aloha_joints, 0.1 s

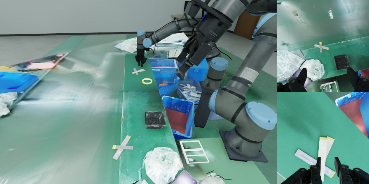R joints -99 -121 -91 -57 90 114, 625 -513 69, -1 -1 -100, -84 55 0, 34. L joints -45 -53 -109 -85 71 40, 375 340 446, 50 2 -86, 2 -100 -1, 87. Camera 443 797 642, 13 -82 -56, -99 -15 -1
[-0.794, -0.928, -1.899, -1.489, 1.245, 0.695, 1.00, -1.724, -2.113, -1.590, -0.997, 1.567, 1.993, 0.39]

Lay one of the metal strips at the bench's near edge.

[-0.794, -0.928, -1.899, -1.489, 1.245, 0.695, 1.00, -1.742, -2.180, -1.570, -0.942, 1.589, 2.079, 0.40]
